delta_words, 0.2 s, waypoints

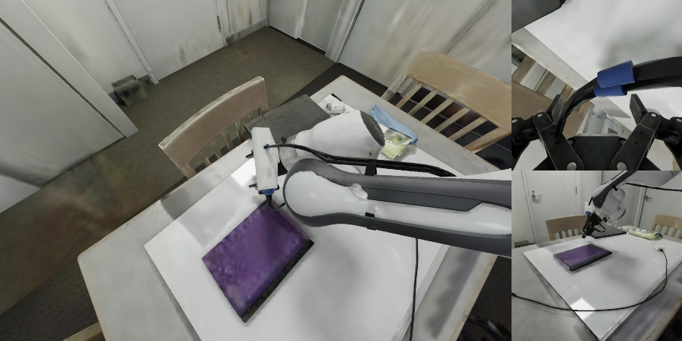R -20 488 242, -62 77 15, 10 26 -96, 88. Camera 544, 0 89 45, 100 0 0

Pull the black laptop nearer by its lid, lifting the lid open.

R left 21 down 11 away 14 tipnear 11 cw 7 tipleft 9 open 1
